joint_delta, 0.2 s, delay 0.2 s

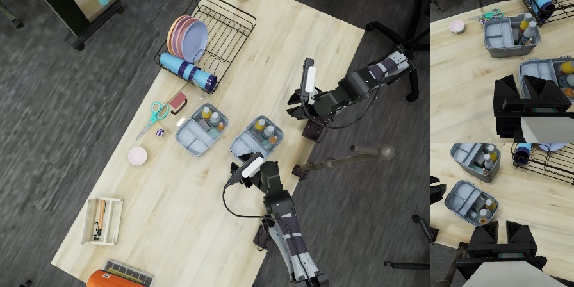R joints 57 38 56 -77 25 34, 151 -161 215, 61 18 -77, 28 -96 0, 20. L joints -47 44 30 -28 -21 -15, 232 95 145, 74 -27 -61, -37 -93 -4, 29. Camera 239 257 1244, 9 -16 -98, -90 -45 -1

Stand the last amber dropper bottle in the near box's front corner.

R500500500499500500499 L570461582413547530501
